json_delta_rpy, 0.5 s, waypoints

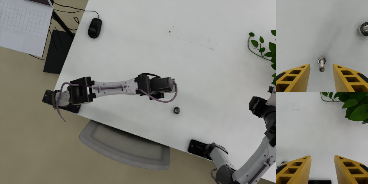R 271 -444 313, 49 0 -87, 0 -100 1, 37. L 219 -63 78, 15 -35 -92, -90 -43 2, 37. Camera 72 8 1246, 8 3 -100, 32 -95 0

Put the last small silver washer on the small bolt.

{"right": {"position": {"x": -0.1, "y": 0.1, "z": 0.1}, "grip": 0.39}, "left": {"position": {"x": -17.3, "y": 35.0, "z": 85.9}, "rotation": {"roll": -0.1, "pitch": 0.1, "yaw": -0.5}, "grip": 0.63}}
